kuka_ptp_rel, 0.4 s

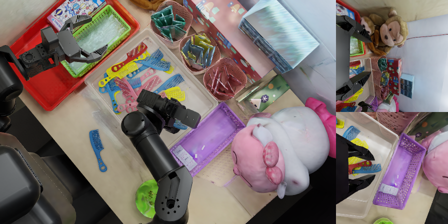R joints -92 -22 113 -103 -169 -60 -80, 472 -136 46, 14 -35 -93, -90 -43 2, 50. L joints 3 9 9 -158 16 77 -4, 469 221 226, 94 -17 -29, -17 -98 1, 94. Camera 400 -159 1262, 5 6 -100, 76 -66 0

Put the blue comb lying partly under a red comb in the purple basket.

R: PTP_REL {A1 0.68, A2 -0.20, A3 -0.66, A4 -0.04, A5 1.46, A6 0.04, A7 -1.07}
R: GRIP(50.2)
